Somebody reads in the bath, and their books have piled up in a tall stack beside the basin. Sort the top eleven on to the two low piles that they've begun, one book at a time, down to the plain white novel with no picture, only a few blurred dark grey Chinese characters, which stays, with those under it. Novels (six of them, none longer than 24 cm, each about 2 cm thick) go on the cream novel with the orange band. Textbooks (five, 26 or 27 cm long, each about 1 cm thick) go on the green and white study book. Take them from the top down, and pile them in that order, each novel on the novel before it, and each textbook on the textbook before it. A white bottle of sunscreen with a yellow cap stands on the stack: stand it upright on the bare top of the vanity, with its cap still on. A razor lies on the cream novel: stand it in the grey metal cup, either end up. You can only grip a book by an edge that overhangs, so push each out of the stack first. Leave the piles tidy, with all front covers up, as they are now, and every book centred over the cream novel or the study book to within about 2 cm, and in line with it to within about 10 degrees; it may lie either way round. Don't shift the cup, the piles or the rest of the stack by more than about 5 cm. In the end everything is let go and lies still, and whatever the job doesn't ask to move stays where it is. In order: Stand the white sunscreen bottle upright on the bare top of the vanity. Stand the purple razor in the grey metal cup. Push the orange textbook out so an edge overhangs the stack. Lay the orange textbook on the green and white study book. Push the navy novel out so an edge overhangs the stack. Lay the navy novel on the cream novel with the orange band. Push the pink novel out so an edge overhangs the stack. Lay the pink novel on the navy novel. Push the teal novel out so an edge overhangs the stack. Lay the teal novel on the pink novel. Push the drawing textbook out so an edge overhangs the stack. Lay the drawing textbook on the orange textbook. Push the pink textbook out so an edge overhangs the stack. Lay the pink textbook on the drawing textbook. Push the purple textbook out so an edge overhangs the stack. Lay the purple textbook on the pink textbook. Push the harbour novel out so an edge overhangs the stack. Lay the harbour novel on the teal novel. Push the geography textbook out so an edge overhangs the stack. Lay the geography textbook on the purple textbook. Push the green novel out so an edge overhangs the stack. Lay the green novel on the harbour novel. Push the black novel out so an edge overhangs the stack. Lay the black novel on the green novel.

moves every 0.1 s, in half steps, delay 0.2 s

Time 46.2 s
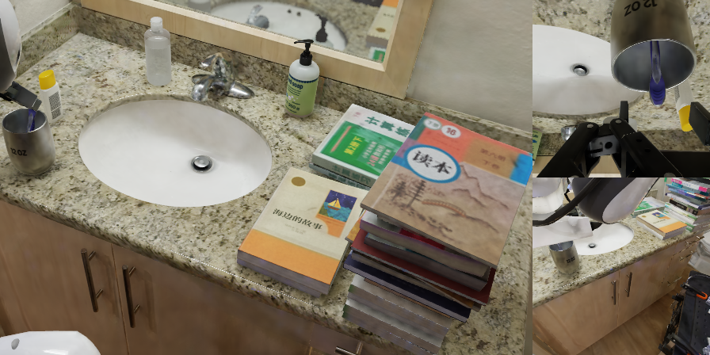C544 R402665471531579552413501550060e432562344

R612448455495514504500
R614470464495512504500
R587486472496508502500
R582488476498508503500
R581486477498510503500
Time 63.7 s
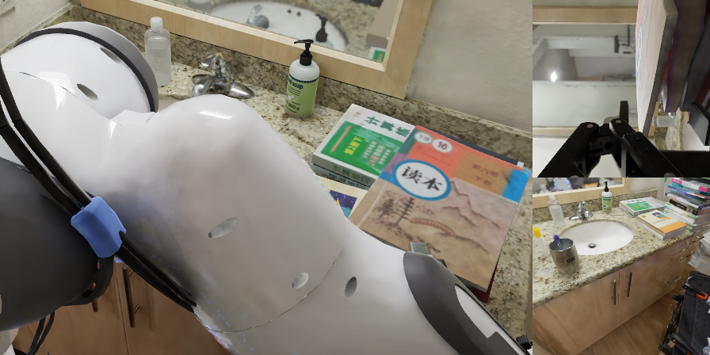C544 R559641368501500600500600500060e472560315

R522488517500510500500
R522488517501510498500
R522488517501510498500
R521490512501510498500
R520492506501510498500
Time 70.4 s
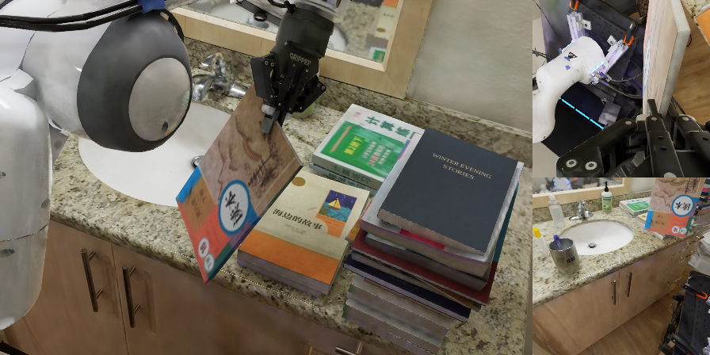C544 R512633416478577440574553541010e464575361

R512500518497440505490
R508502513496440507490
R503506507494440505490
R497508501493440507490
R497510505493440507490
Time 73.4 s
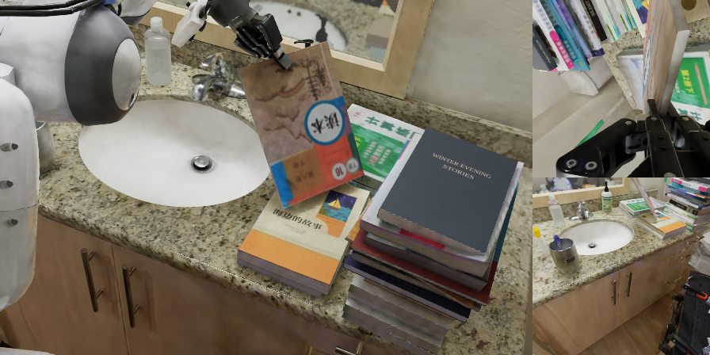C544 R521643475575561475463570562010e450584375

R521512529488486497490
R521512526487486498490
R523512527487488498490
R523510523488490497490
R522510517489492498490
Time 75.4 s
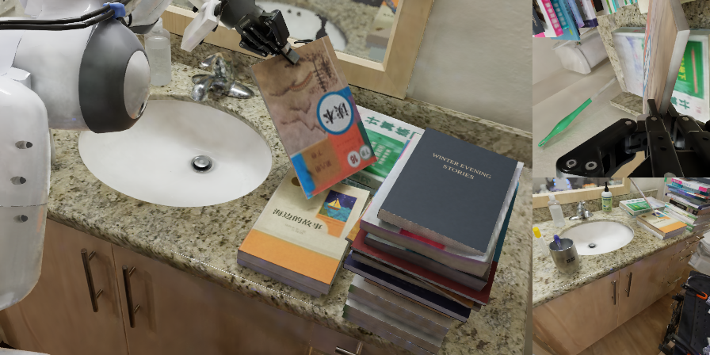C544 R525645481579558479459575553010e451590379

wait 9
R504504515496496495490
R511506534491490489490
R522514561484484482490
R532522585476478474490
R531522579481482478490
R538526586479480474490
R544528592477478473490
R538516576482482476490
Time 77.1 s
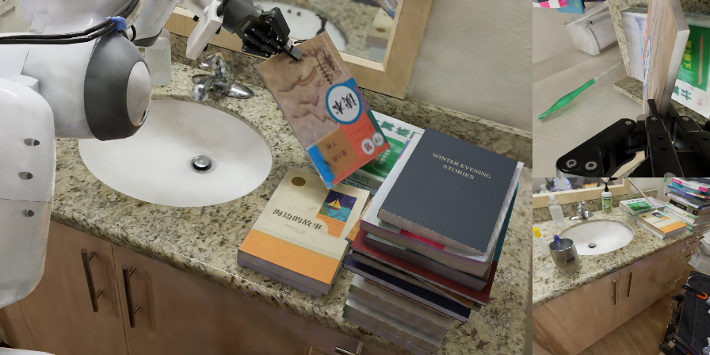C544 R528648489586547481463584540010e450599384

R546524578481480475490
R555532576479476471490
R569540562477474470490
R582552543477472470490
R577550528480476477490
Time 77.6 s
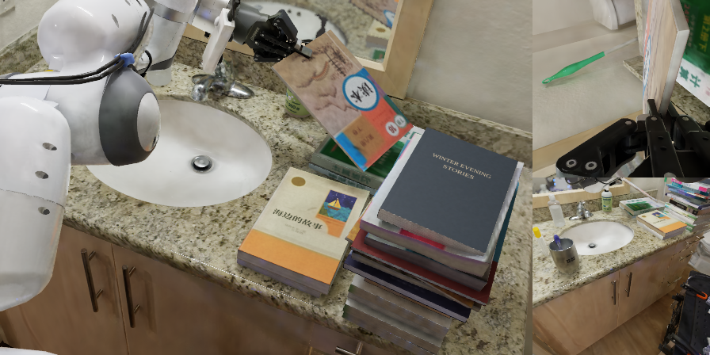C544 R536652498594531486473593524010e452614390

R579548505484480482490
R578546485487484487490
R575546471489486488490
R574556463490486490490
R567560458491488492490
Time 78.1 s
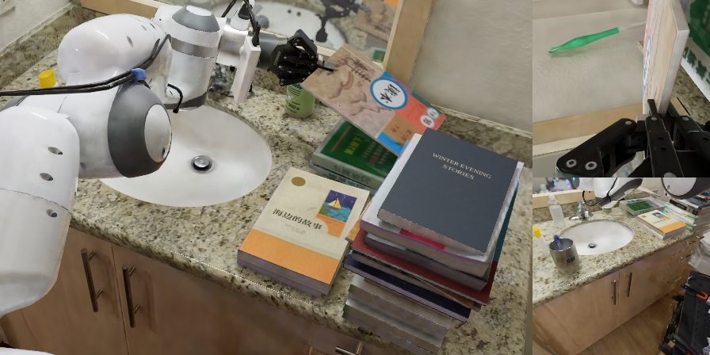C544 R549661499598516494485598511010e455619391

R557558462493488496490
R541560472497492498490
R527556482497492501490
R516550491499494502490
R514546497
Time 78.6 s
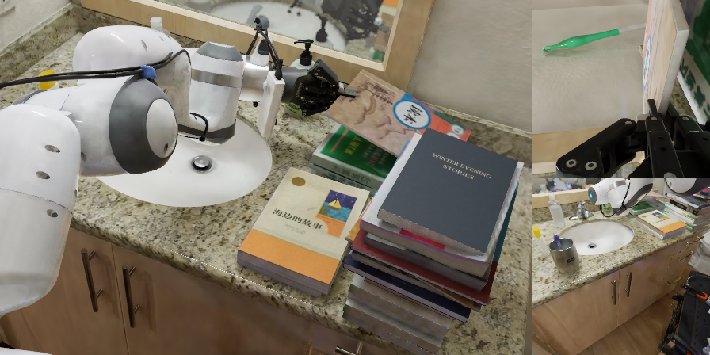C544 R559672492599511497489599506010e457617390

R512542501
R511538505
R512536508
R513534509
R512534511
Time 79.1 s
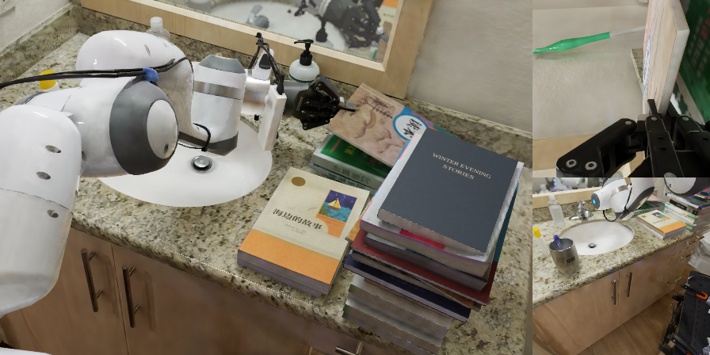C544 R560677490599512497488599505010e457618391

R514532512
R514528512
R514522515503494499490
R514516515503494499490
R514514515
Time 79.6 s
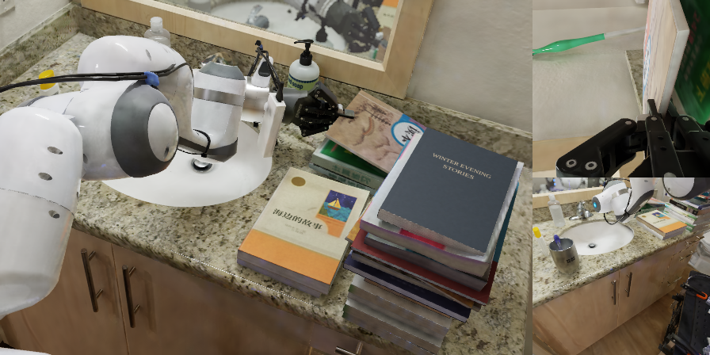C544 R560681489599512497488599505010e457619391

R513512513
R513512513
R511512512
R509510511
R505508511
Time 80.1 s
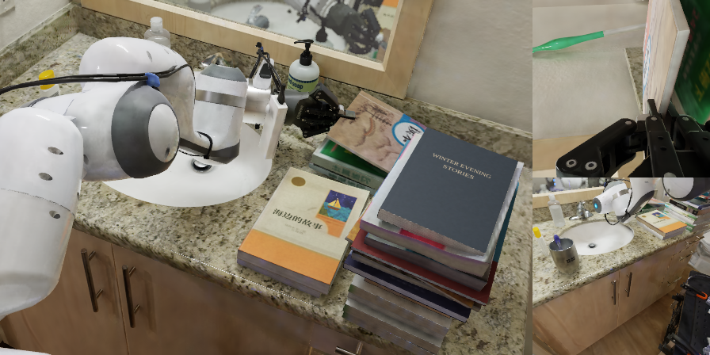C544 R561681490599511499489599505010e457620391

R502506508
R499504504
R499504502
hold
hold
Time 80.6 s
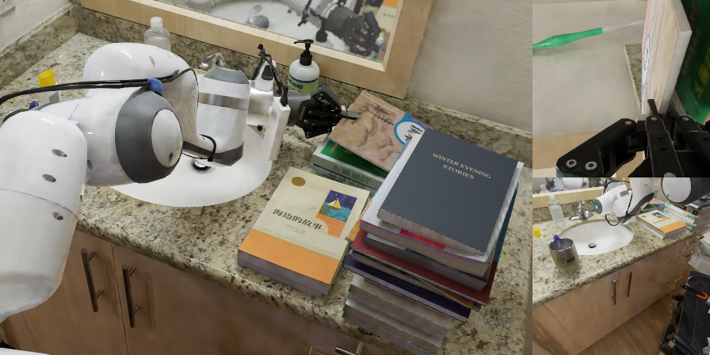C544 R562682491599511500489599506010e458622391

hold
R501490498497500505540
R506478499490500510540
R508472498488500518540
R509470494488500525540
R502486489490502539537
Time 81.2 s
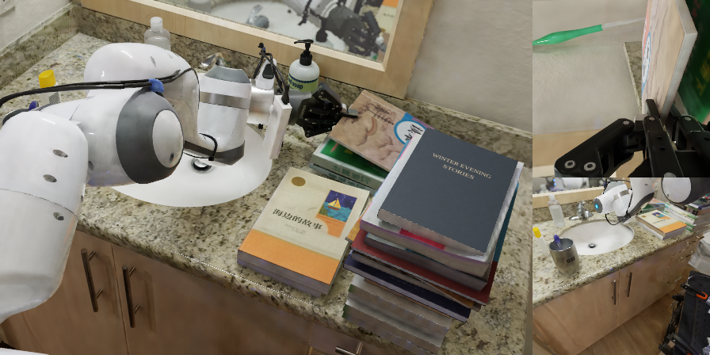C544 R562681492599513501487599503023e459621391

R497504486492502550527
R491518484493502556517
R486524485495502557508
R461520486495502550500
R439514487496500541500
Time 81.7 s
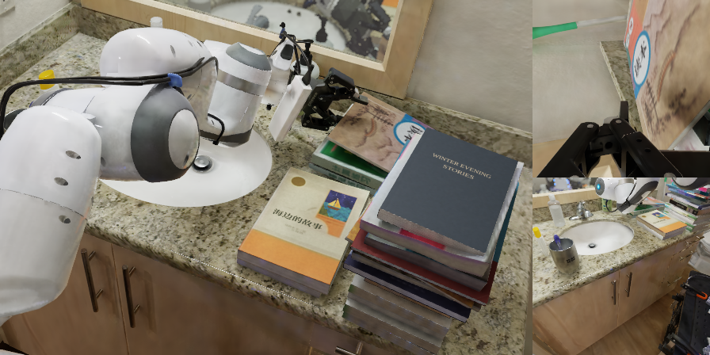C544 R565681493593537500463593501059e464615388

R417488490495500535500
R402466487495500533500
R416426467498508535500
R435392446500516536500
R466390414505528535500
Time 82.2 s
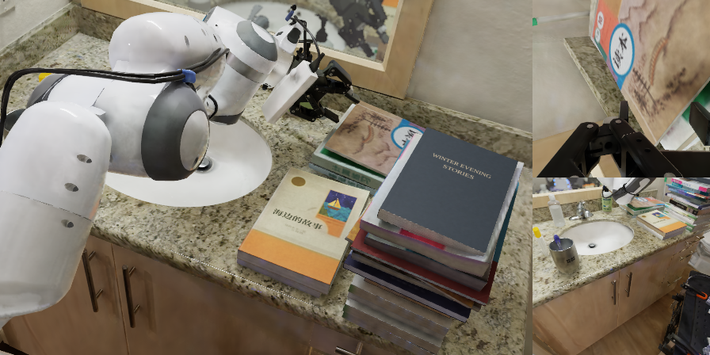C544 R556675495583556502443582504060e467606384

R489402396509538530500
R501426385511544527500
R505442382512548525500
R503450386515550525500
R500450389516550523500
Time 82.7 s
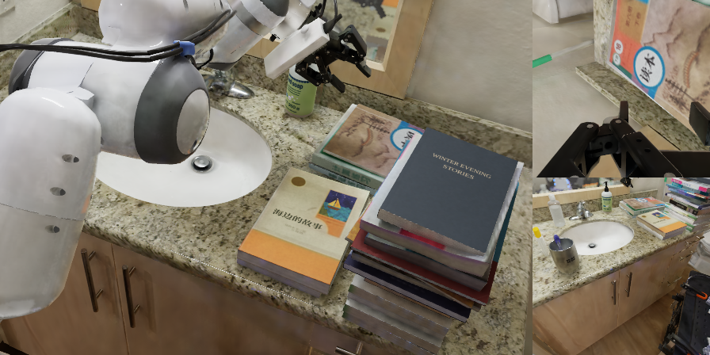C544 R560655484574567493436573524060e468595378

R500450389516552523500
R499448391519552522500
R503450393519552522500
R505452392519552522500
R506460395517550521500
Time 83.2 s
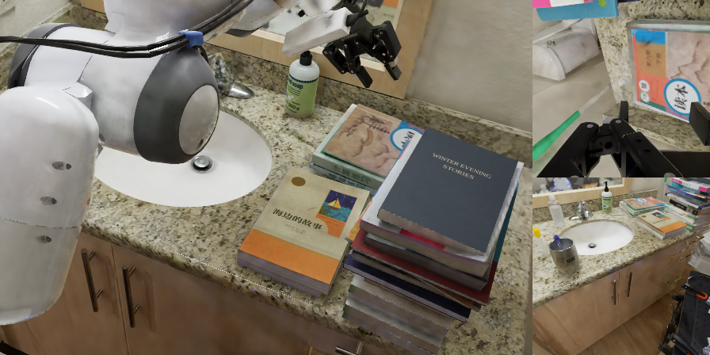C544 R567643467563576482441561553060e471588372

R507466401515548520500
R495480422512538518500
R494484423512538518500
R495488422512540518500
R490492430509534518500
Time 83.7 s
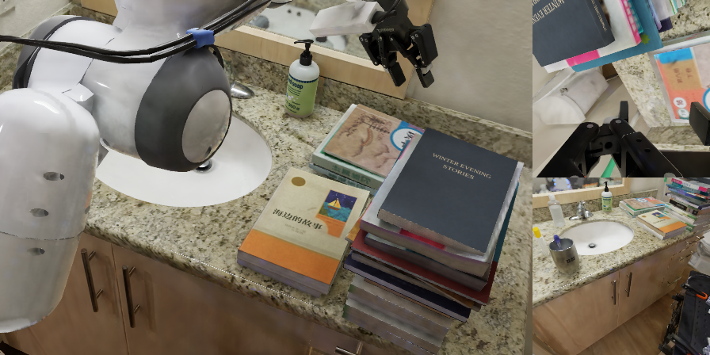C544 R574635452551583478454548574060e475584366

R496492425509536518500
R497492418511538520500
R493496428510534517500
R497496423512536518500
R496498417514538519500
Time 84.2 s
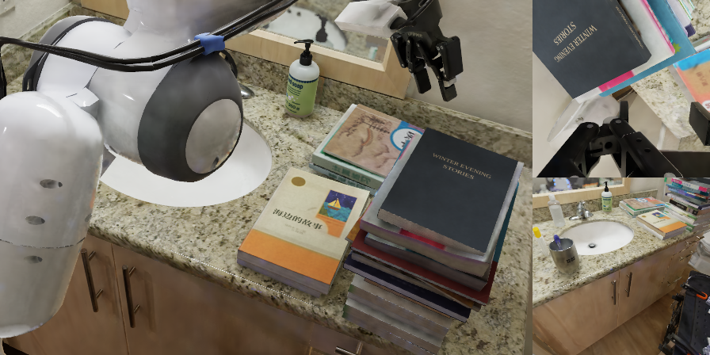C544 R581631439541588476468538587060e478582362

R487500431511532520500
R490500426513536521500
R492500422514538522500
R485502437511532520500
R491502431513534521500
